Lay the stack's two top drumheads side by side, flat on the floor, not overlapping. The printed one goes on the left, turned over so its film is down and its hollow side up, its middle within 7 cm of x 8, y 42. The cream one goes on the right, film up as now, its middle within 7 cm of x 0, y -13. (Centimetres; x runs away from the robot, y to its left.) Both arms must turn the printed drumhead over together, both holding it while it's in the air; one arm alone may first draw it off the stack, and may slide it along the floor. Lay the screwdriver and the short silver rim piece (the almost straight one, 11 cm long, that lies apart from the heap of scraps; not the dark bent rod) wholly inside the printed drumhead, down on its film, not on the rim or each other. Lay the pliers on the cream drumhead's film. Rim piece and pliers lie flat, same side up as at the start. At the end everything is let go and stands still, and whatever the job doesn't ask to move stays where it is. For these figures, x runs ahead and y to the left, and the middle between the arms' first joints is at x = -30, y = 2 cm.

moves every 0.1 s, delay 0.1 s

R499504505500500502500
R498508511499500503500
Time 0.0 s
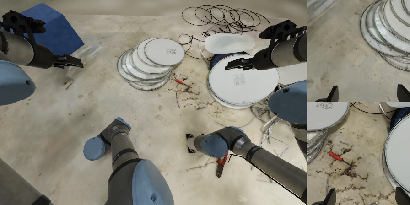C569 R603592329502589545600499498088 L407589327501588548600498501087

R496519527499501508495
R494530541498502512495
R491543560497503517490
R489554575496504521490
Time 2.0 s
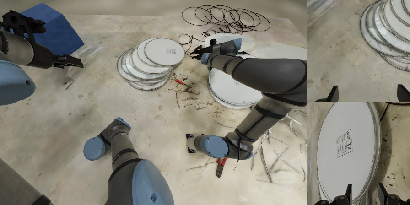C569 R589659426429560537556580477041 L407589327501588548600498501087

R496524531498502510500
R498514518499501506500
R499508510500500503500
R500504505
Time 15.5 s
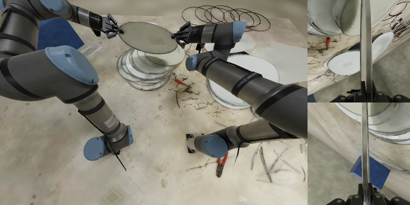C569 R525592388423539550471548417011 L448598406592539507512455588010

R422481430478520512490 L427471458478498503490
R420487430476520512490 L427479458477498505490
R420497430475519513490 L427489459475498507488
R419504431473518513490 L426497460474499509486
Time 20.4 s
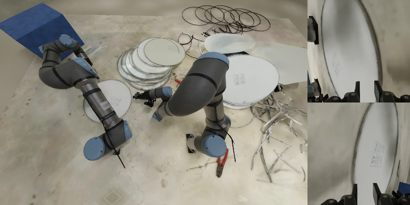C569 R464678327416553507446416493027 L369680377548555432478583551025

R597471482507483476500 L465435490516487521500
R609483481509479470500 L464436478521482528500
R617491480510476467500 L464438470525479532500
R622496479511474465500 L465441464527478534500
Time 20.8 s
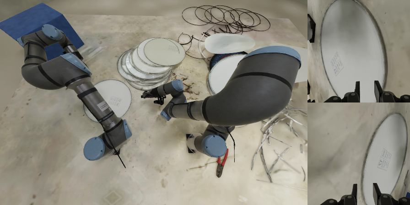C569 R487671323428569500432430479027 L361665375544571445458570558025

R625498478512472465500 L466443461528477535500
R626500478512469467500 L466444460528477536500
R626501478513466468500 L466445459528476536500
R626502479513463471500 L468448462527478534500
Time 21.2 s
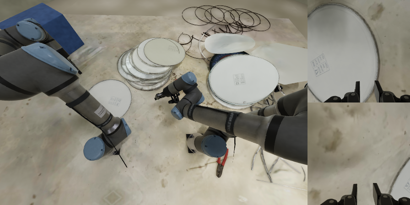C569 R516670318451587495423454456027 L352652366528592472431539560025

R625502479513459474500 L469451464525479532500
R625503480513455477500 L476460471520483526500
R624504480513452479500 L481468477516487520500
R623506480513448482500 L488479485510491513500
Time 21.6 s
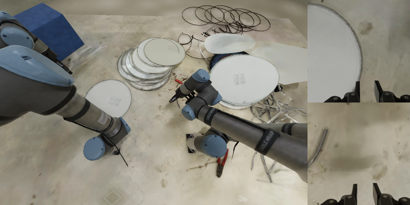C569 R545670314474596493436477427027 L345641358507600494415509553025

R623507480513445484500 L493487491506495508500
R622508481512441486500 L496492495503497505500
R621509481511439488500 L498496497502499503500
R611509482509442490500 L499497499
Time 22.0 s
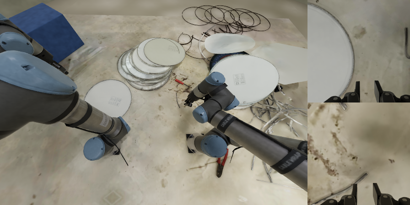C569 R575672309490599496474493404027 L343638356501600499413501549025

R601508483507446491500 L500498499
R580507486505456493500
R561506489504466495500
R539504492502478497500
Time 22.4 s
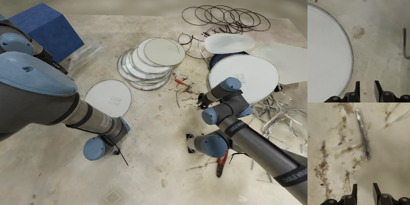C569 R597673305498600499516500401027 L343638356500600500413500549025

R523503495501487498500
R512502497500493499500
R506502498500497500500
R503502498
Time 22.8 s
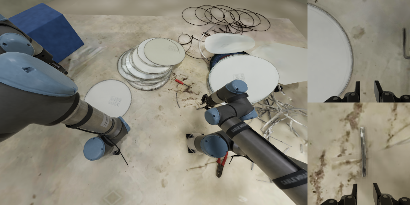C569 R603673304500600500526500403027 L343638356499600500413499549025

R502502499
R501502499
hold
hold
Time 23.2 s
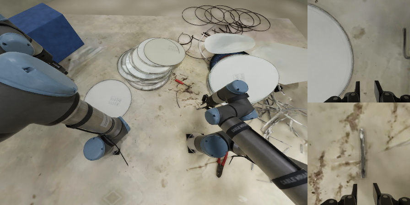C569 R603674304499600500527500404027 L343638356500600500413500549025

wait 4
R503503502
R507506503
R519515507500499499500
R529524510
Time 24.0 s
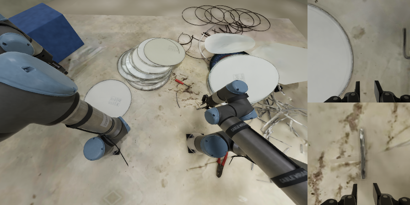C569 R604675304499600500526500404027 L343638356500600500413500549025

R533535511500498499500
R533543510
R525542507
R516538504
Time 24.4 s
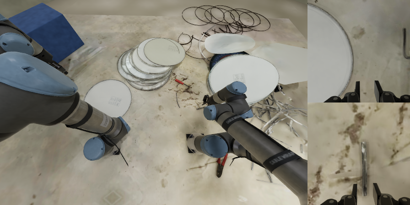C569 R611683307500600500528500404027 L343638356500600500413500549025

R509530502
R505524501
R503516500
R502510500
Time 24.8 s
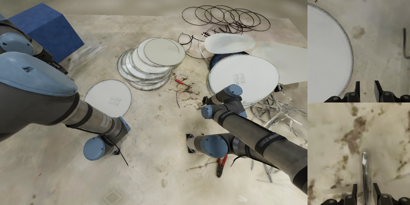C569 R614690307500600500528500404027 L343638356500600500413500549025

R501505500
R501502500
hold
hold
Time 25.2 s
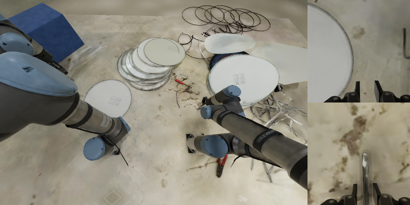C569 R614692307500600500528500404027 L343638356500600500413500549025

R500500500
R500501500
hold
R500502500
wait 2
R500502500
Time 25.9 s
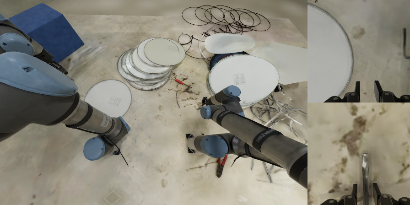C569 R614692307500600500528500404027 L343638356500600500413500549025

hold
hold
R500502500
hold
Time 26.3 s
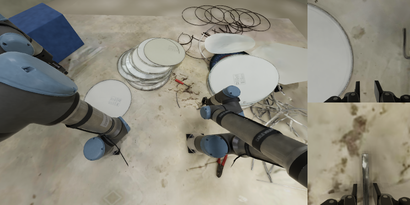C569 R614693307500600500528500404027 L343638356500600500413500549025

R500502500
hold
R500502500
hold
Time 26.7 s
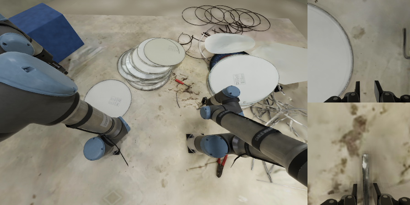C569 R614693307500600500528500404027 L343638356500600500413500549025

hold
R500501500
R500502500
hold
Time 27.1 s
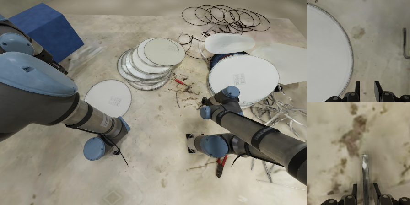C569 R614694307500600500528500404027 L343638356500600500413500549025

R500500500
R500500500
R500499500
hold
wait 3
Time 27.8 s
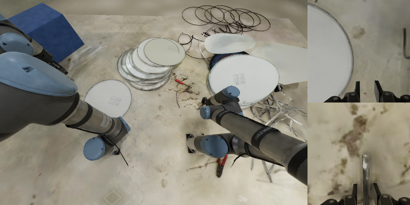C569 R614694307500600500528500404026 L343638356500600500413500549025

hold
hold
hold
R500498500
R500498500
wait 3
